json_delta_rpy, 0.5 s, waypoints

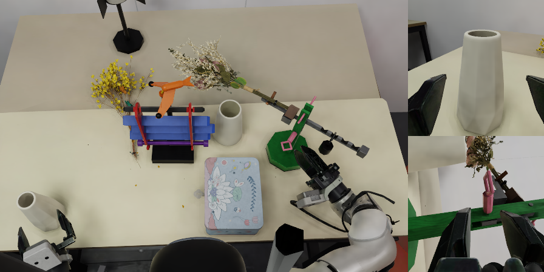R 322 -238 122, 78 59 20, -14 -15 98, 27. L 191 344 103, 90 45 1, 45 -90 1, 76. Camera -9 -3 864, 46 -2 -89, -5 -100 -1

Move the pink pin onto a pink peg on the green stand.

{"right": {"position": {"x": 26.6, "y": 17.5, "z": 10.1}, "rotation": {"roll": -1.6, "pitch": -1.1, "yaw": -0.2}, "grip": 0.32}, "left": {"position": {"x": 0.0, "y": -0.1, "z": 0.1}}}
